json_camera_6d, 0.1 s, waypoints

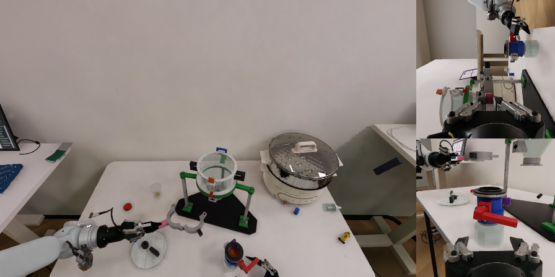R 124 462 700, -79 -15 59, 57 -53 62, 77. L -167 297 668, 98 -14 13, 2 76 65, 14. Camera 833, -1 -76 -65
{"right": {"position": [0.124, 0.462, 0.700], "rotation": [-0.219, -0.834, -0.507, 0.573, -0.531, 0.624], "gripper": 0.077}, "left": {"position": [-0.167, 0.297, 0.668], "rotation": [0.191, 0.637, -0.747, 0.017, 0.759, 0.651], "gripper": 0.014}}

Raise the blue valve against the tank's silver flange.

{"right": {"position": [0.103, 0.458, 0.715], "rotation": [-0.218, -0.832, -0.510, 0.573, -0.532, 0.623], "gripper": 0.078}, "left": {"position": [-0.167, 0.297, 0.667], "rotation": [0.191, 0.637, -0.747, 0.017, 0.758, 0.652], "gripper": 0.000}}
